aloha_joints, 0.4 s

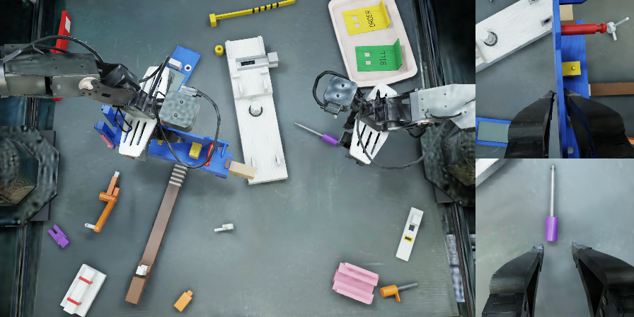R joints -7 -18 58 -9 29 29, 47 -208 49, 12 33 -93, 89 -46 -5, 26. L joints 12 -12 35 -21 42 43, 31 107 142, -15 -47 -87, -95 32 -1, 4. Camera -199 8 874, 24 0 -97, -4 -100 -1
[0.217, -0.210, 0.607, -0.367, 0.739, 0.757, 0.07, -0.129, -0.313, 1.013, -0.164, 0.507, 0.502, 0.43]

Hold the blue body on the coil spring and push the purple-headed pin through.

[0.217, -0.210, 0.607, -0.367, 0.739, 0.757, 0.00, -0.112, -0.285, 1.011, -0.195, 0.489, 0.566, 0.41]
